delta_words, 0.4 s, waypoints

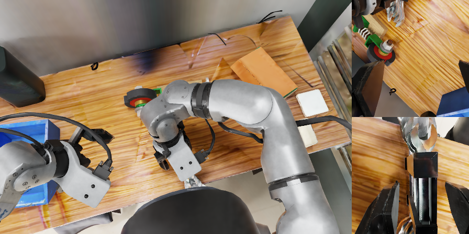R 3 661 112, 19 94 -30, -85 0 -53, 48. L -148 537 102, 36 89 26, -57 44 -70, 80. Camera 698, 0 95 31, 100 0 0

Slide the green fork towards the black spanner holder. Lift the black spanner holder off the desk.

R right 0 tipaway 0 close 1 L left 7 down 4 near 8 cw 2 tipleft 2
